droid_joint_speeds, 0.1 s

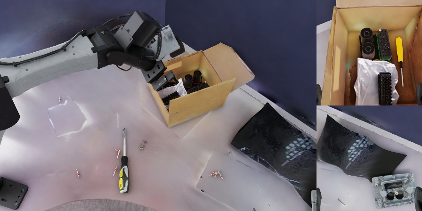R joints -13 77 98 -85 -5 -11, 270 -447 299, 45 -1 -89, -2 -100 1, 98. L joints -40 127 116 -38 7 8, 439 9 157, 42 -51 -75, -77 -64 0, 98. Camera -24 -103 811, 46 14 -88, 29 -96 0

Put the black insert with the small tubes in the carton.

[0.00, 0.00, 0.00, 0.00, 0.00, 0.00, 0.00, -0.01, 0.01, 0.00, 0.00, 0.00, 0.00, 0.00]
